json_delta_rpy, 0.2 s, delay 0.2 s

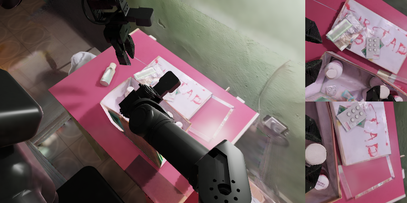R 456 -86 103, 47 -6 -88, -14 -99 0, 44. L 475 128 216, 11 -16 -98, -85 -53 0, 32. Camera 150 -336 876, 34 37 -86, 72 -70 -1

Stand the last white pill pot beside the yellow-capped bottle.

{"right": {"position": {"x": -9.5, "y": -0.3, "z": 16.4}, "rotation": {"roll": 0.0, "pitch": 0.0, "yaw": -0.2}, "grip": 0.56}, "left": {"position": {"x": -0.3, "y": 15.1, "z": 0.0}, "rotation": {"roll": -0.1, "pitch": 0.1, "yaw": -0.1}}}
